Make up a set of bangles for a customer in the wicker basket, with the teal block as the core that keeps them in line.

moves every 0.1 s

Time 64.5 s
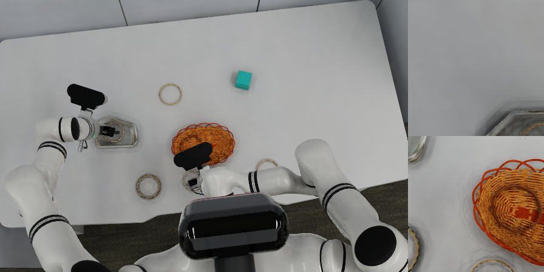C575 R500838312488595528592500539003e559740294 L431837349509595529595500470002e421727281

R499505499 L500503500
R498504499 L500503501
R499503499 L500503501
R499503499 L501503500
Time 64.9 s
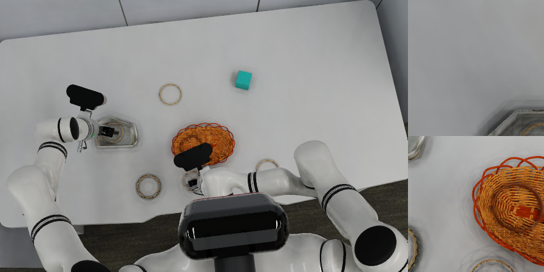C575 R500839312488595528592500539003e559741294 L430838349509595529596500470002e422728281

R499504499 L502502500
R499504500 L501502500
R499503499e498498501 L501503501
R499503499 L501503501
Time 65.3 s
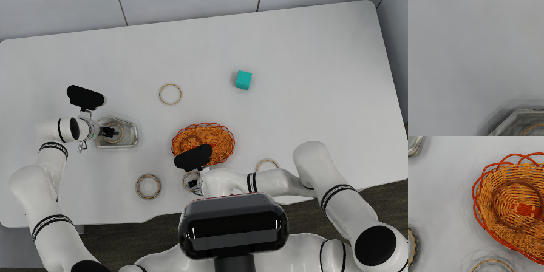C575 R500841311488595528592500539003e558741293 L430839349509595529595500470002e423729281

R498503500 L502502501
R499503500 L501502500500499500498
R498502499 L501503500
R499503499 L501503500
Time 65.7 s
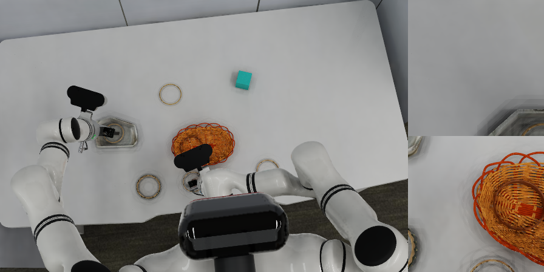C575 R500842312488595528592500539003e558741293 L430840348509595529596500471002e424729281

R499503499 L501503501
R499503499 L501502501
R499503499 L502502501
R499503499 L502502500
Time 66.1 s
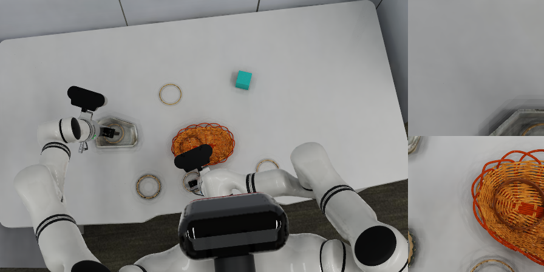C575 R500843312488595528592500539003e557741293 L430841349509595529596500471002e425730281

R499502499 L502502500
L501501500
hold
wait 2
R499500500500500500514 L500500500500500500514
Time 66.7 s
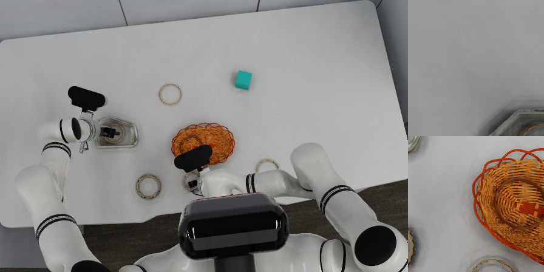C575 R500843311488595528592500539004e557741293 L431841349509595530596500471003e426730281

R499500500500500500510 L500500500500500500510
R499500500500500500507 L500500500500500500507
hold
hold
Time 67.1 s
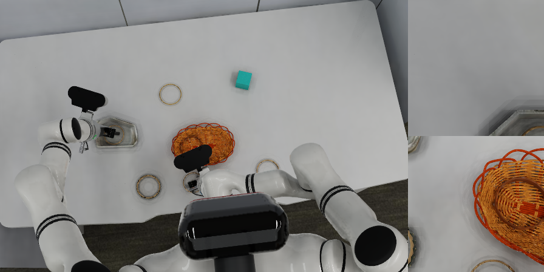C575 R500843311488595528592500539011e557741292 L431841349509595530596500471012e426730281

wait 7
R500496500 L501497500
R500492500 L501493500
R501485501 L505485494500502501505
R502481501 L509480487500503501505
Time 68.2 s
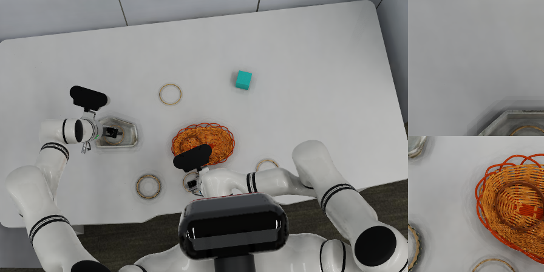C575 R499839311488595528592500540011e558740294 L434837347510595529596499471014e420727280

R503475506 L517475480500506501500
R506472511 L521472475500506502500
R510470521501502500540 L527470471500507502500
R513470526501503500540 L527469470500507502500
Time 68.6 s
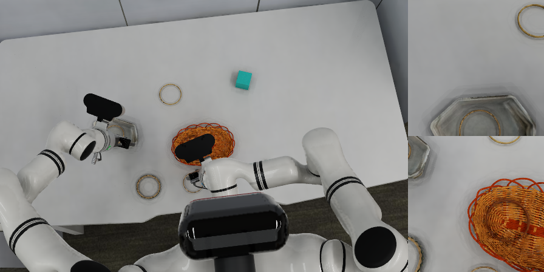C575 R501828316487595528592501538033e562735300 L446826336512595528593499464016e410717277

R518470535502504500539 L526470471499507502500
R521471540502505500520 L526471472499506502500e491491493
R522472542501505499509 L526472473500506501500e494495494
R521472540501504499500e517476516 L527474472500505501500
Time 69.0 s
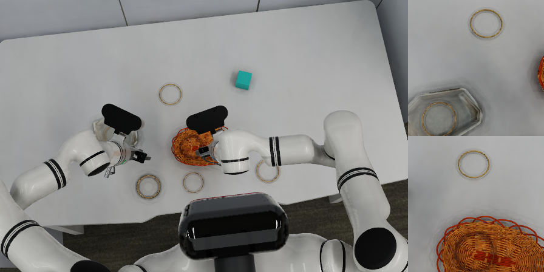C575 R508818328489595530594501534061e569728305 L457815325514596526591499458016e407713275

R519475536501504500500 L522477475500504502500
R516477533501504500500 L522477480500505501500
R513481527501503500500 L517482484500504501500
R511484523 L514485488500503501500
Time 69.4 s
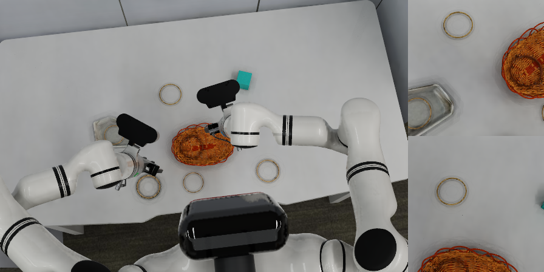C575 R514809341490594531595500530061e574721310 L466807316514596524588499453016e407711277

R508489515501502500500 L510489491
R505492511 L509491494500502500500
R503496505 L504496497
R502498503
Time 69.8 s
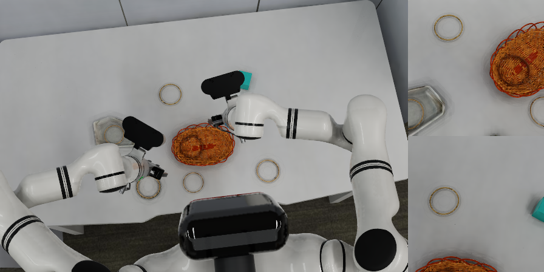C575 R517806345491594532596500528061e576719310 L469804313514596524587499451016e408710279

hold
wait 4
R501502503 L503505501
R503505506 L506510501
R503506506500501500500 L507511500
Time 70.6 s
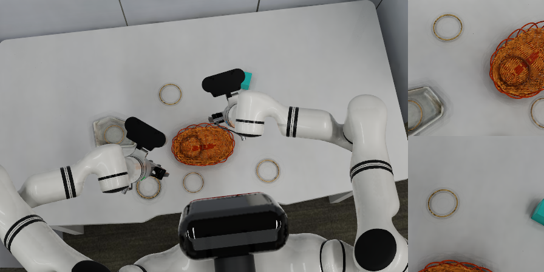C575 R517807347491594533596500528061e576719310 L470806313514596524587500451016e410712279

R504506505 L507511499
R503507505500501500500 L507513499
R504507506 L508514499
R504507506 L509513500
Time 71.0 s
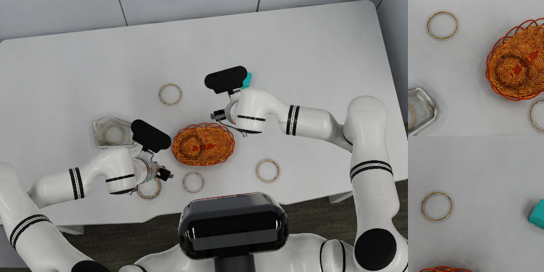C575 R518809350491594533596500527061e576720310 L473811313514596524587500451016e412717280

R504507506500501500500 L509513500
R504508506 L509513499
R504508506500501500500 L509513499
R504508506 L509513499
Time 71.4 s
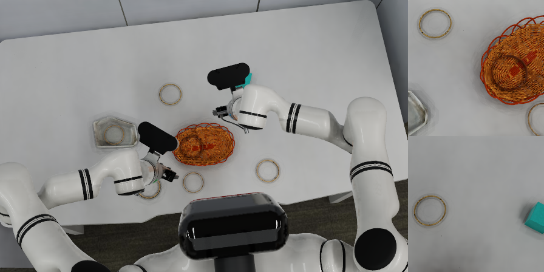C575 R520811353491594533597500526061e576721310 L476816313514596524587500451016e416721280

R504508506500501500500 L508513499
R504508506 L508514499
R504508506500501500500 L509514499
R504507506 L509513499
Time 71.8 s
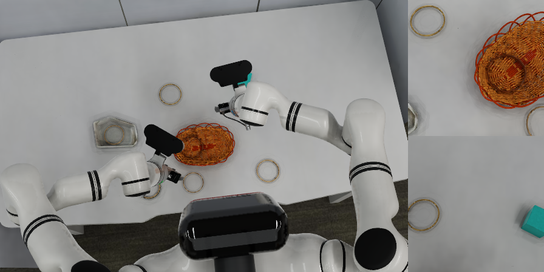C575 R522814356492594534597500525061e576722309 L479821313514596524587500451016e419725280

R503507505499501500500 L509513499
R503508505 L508514499e509514495
R503507506500501500500 L509513499e509514495
R502507506 L509513499
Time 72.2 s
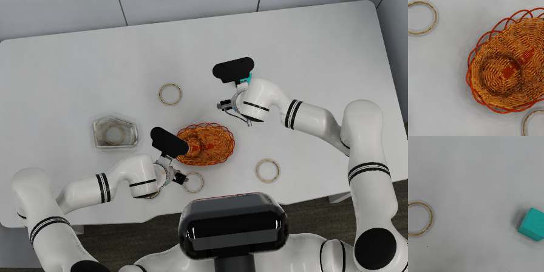C575 R523816359492594533597500523061e575722309 L481825313514596524587500451016e422729279

R503508506500501500500 L509513500
R504508506 L508513499
R502505502 L506508499
R501504502 L505508499
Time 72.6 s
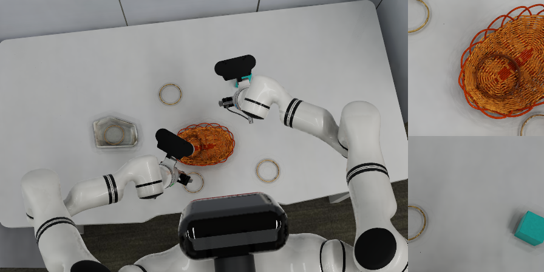C575 R524818362493594534597499523061e574723308 L484830314514596524587500451016e425732279

R501505503500501501500 L506509499
R502506504 L506510499
R502506503 L506509499
R502504502 L504506499
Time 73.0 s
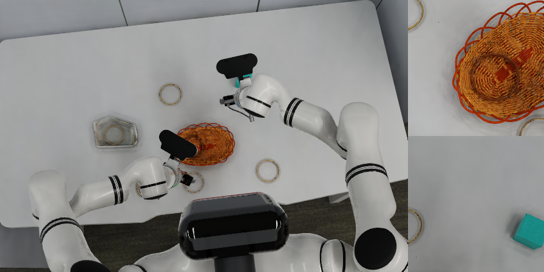C575 R525820363492594534598500522061e574724308 L486833314514596524587500451016e427734279

R501504501 L504506499
R501504502500501500500 L503507499
R502505503 L504507499
R501504503 L504506499
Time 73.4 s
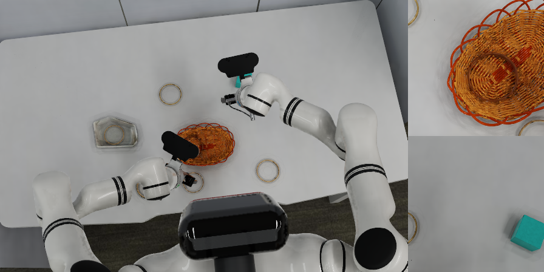C575 R526822365493594534598500521061e573725308 L487836314514596524587500451016e429736279

R500503502 L503506499e504507495
R499503501 L503505499e503507494
R500503502 L502505499
R500503502 L501504499
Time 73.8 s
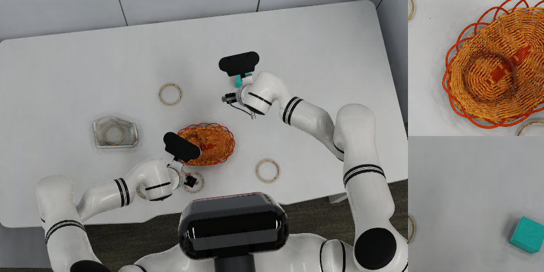C575 R527823366493594534598500521061e572725308 L488837313514596524587500451016e430738277

R500503502500501500500 L501504500
R500502501 L502504499
R500502501 L502504499
R500502501 L502503499
